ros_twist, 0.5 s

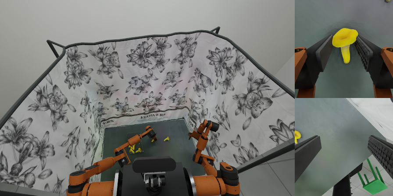R 374 -400 220, -2 1 -100, -71 -71 0, 73. L 513 -55 32, 14 -20 -97, -82 -57 0, 37. Camera -83 17 1347, 67 -1 -74, -5 -100 -2

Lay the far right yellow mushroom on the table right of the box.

right_twist: {linear: {x: 0.000, y: 0.000, z: 0.000}, angular: {x: 0.00, y: 0.00, z: 0.00}}
right_gripper: {position: 0.073}
left_twist: {linear: {x: 0.000, y: 0.003, z: -0.013}, angular: {x: 0.00, y: 0.00, z: 0.00}}
left_gripper: {position: 0.051}
